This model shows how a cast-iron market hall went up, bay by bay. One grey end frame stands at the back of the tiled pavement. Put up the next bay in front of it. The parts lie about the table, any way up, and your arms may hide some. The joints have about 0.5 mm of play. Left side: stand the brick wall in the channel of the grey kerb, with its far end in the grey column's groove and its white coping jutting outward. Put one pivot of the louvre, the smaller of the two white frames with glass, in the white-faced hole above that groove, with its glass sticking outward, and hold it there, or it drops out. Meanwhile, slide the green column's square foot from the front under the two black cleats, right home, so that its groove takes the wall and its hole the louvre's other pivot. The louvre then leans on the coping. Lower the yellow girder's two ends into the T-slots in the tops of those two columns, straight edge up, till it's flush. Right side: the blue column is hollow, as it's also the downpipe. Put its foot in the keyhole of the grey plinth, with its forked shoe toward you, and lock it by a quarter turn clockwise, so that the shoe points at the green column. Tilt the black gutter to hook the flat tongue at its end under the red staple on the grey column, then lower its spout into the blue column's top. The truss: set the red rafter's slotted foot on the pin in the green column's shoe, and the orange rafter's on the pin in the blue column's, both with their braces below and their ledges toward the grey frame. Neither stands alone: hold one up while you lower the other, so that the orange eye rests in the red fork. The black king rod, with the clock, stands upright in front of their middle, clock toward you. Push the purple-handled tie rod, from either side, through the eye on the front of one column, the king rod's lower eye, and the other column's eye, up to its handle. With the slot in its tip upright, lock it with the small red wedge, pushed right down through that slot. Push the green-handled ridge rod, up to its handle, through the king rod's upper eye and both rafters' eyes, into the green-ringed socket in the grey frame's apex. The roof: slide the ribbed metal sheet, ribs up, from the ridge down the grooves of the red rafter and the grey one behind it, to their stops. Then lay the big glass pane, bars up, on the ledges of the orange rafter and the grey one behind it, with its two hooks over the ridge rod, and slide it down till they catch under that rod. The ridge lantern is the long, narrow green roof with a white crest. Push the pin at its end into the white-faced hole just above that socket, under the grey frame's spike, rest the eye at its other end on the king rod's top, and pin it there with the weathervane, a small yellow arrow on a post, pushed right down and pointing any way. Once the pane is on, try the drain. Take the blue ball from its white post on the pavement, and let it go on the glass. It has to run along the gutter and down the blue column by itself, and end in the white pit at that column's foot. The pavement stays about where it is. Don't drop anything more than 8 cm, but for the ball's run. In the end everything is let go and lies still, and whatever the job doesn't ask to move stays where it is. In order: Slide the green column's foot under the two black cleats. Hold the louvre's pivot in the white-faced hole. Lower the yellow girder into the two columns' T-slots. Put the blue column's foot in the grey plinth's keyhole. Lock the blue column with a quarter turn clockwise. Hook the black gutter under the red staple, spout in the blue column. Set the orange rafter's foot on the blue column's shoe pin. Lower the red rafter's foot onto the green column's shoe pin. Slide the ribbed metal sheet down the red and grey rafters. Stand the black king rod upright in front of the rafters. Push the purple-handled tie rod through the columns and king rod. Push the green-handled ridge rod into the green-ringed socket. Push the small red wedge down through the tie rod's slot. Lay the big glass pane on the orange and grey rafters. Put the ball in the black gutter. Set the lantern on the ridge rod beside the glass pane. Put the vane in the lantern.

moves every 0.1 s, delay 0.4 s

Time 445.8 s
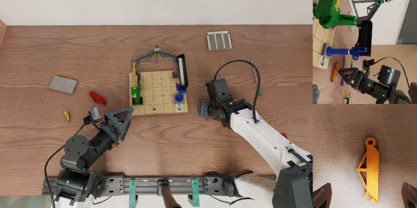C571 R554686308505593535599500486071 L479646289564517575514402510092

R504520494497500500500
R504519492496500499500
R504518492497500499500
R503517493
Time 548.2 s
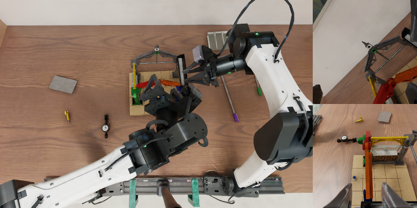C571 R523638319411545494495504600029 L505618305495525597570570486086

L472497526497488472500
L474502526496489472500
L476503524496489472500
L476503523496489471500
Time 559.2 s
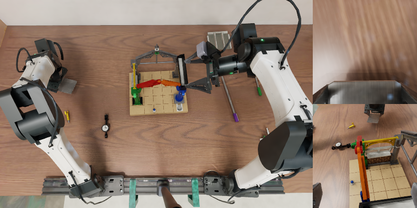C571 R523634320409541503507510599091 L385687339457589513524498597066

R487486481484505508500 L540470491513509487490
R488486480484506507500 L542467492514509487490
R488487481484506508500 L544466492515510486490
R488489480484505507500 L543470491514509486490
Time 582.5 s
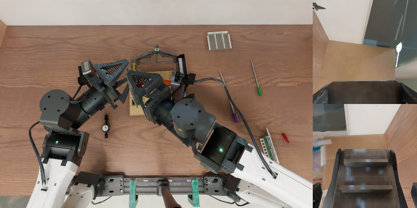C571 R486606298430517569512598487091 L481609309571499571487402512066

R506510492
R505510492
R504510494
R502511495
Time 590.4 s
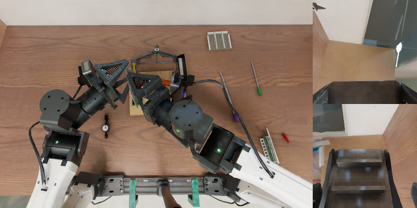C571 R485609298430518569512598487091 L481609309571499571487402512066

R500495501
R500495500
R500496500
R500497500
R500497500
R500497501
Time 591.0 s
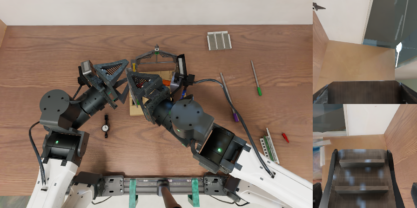C571 R485608298430518569512598487091 L481609309571499571487402512066

R500497500
R500498500
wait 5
R500499500500500500460
R500499500500500500460
R500499500500500500460
R500500500500500500460
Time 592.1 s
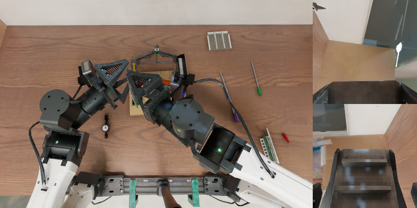C571 R485608298430517569512598488091 L481609309571499571487402512066

R500500500500500500460
R500500500500500500460
hold
hold
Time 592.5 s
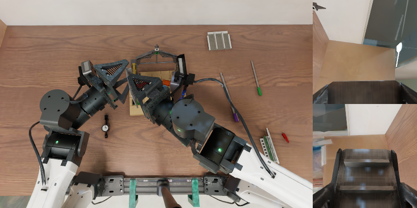C571 R485607298430517569512599488065 L481609309571499571487402512066

hold
hold
R500500500500500500527
R500500500500500500527
R500500500500500500522
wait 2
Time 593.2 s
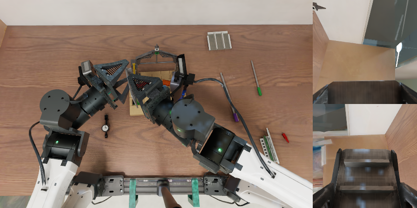C571 R485607298430517569512599488069 L481609309571499571487402512066

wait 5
R501500497
R502500494
R505499492
R507499491
R508502490
R507507490
R504510492498500498500
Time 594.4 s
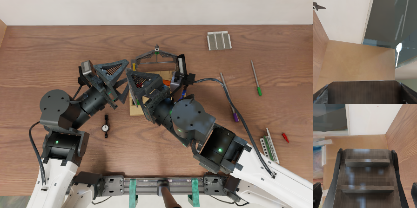C571 R485606298430516569511599489091 L481609309571499571487402512066

R503513492497500497500
R504515491497500496500
R503515492497500497500
R502514494498500498500
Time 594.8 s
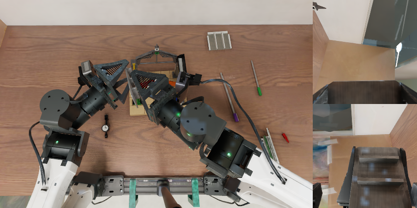C571 R488602296429513570508599490091 L481609309571499571487402512066

R500517496497500497500
R499519496497500496500
R499519496497500496500
R499519497497500496500
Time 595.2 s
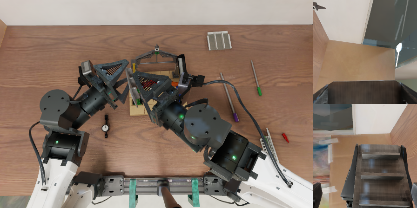C571 R489601295429513569508599490091 L481609309571499571487402512066

R499519497497500496500
R499519496497500496500
R499519497497500496500
R499519497497500496500
R499519496497500496500
R499519497497500496500
R499519497497500496500
R499519497497500496500
R499519497497500496500
R499519496497500496500
R499517497497500497500
R500511498
R501508499
R501508499
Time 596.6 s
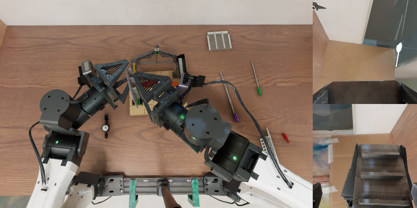C571 R489603294429515569510599489091 L481609309571499571487402512066

R501508499
R501508499
R501508499
R501506499
R501503500
hold
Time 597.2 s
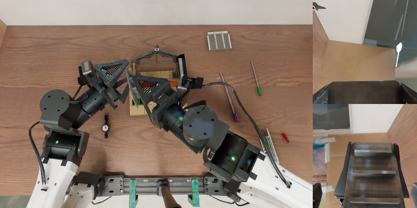C571 R489605294429516569511599489091 L481609309571499571487402512066

hold
hold
R499500503
R497501506
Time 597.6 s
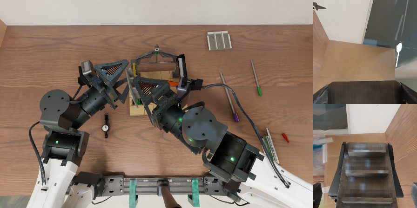C571 R489606294429517569512599488091 L481609309571499571487402512066

R495501509
R493502510500501500500
R491501510
R491497510
R494494509
R494493509
R494490510502501503500
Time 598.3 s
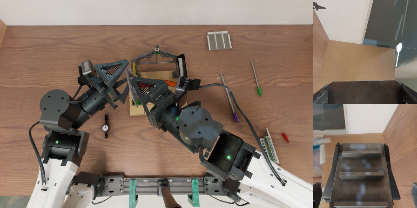C571 R487608295430519569513598487091 L481609309571499571487402512066

R494490510502501503500
R496489508
R498489507
R498489507
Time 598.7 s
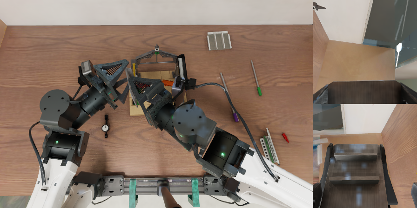C571 R485610296430519568514598486091 L481609309571499571487402512066

R498489507
R498489507
R498489507
R498489507
R499489506
R500490504
R500493502
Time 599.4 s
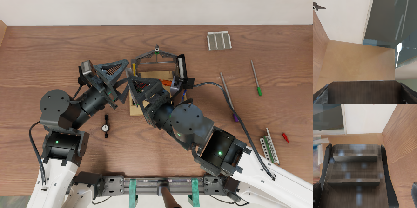C571 R485610297430519569514598487091 L481609309571499571487402512066

R500496501
hold
hold
hold
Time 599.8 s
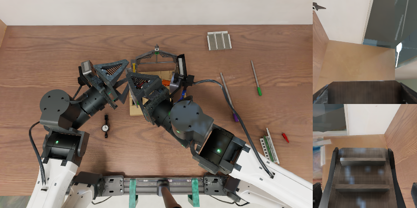C571 R484608298430517569512599488091 L481609309571499571487402512066

hold
hold
hold
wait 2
R500500499500499499460
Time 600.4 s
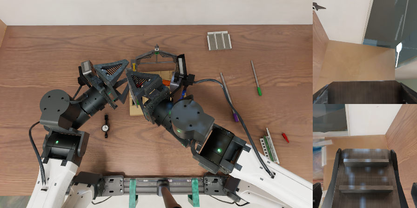C571 R485607298430517570511599488091 L481609309571499571487402512066

R500500499500499500460
R500501500500499499460
R500501500500500500460
R500500500500500500460
R500501499500500500460
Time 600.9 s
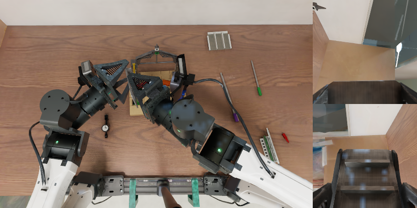C571 R485607298430517570511599488065 L481609309571499571487402512066

hold
hold
hold
hold
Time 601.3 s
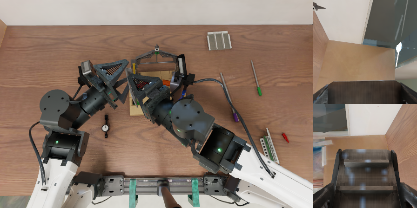C571 R485607298430517570511599488065 L481609309571499571487402512066

R500501499500499500526
R500501499500499500527
R500501499500500499522
hold
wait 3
